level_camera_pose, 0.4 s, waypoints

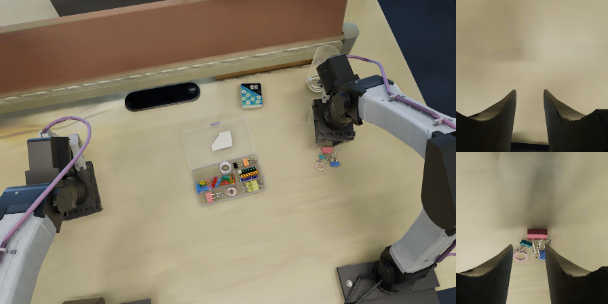R 243 823 370, 0 97 22, 100 -1 4, 36. L -294 759 194, -11 92 38, 97 0 26, 30. Camera 868, 0 92 38, 100 0 0
R561706342500597522600499504036 L426690299489592538597500526030

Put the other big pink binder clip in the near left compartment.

R562707342499598522600500505035
